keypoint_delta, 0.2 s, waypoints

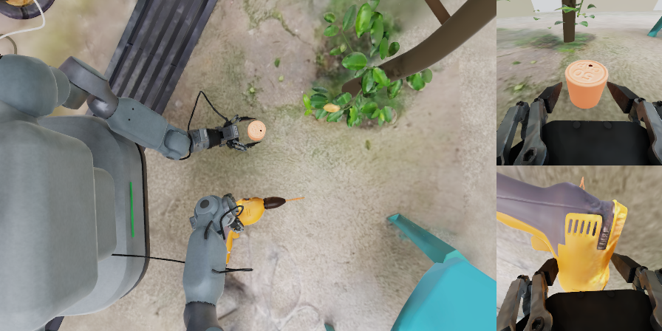R -25 1292 -70, 23 97 -4, -33 12 94, 86. L 39 1286 217, 90 38 22, 23 0 -97, 82. Camera 1318, 1 100 7, 100 -1 0

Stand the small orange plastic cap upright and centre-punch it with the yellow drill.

R500502499506498486496502514 L501498500504500481495500518
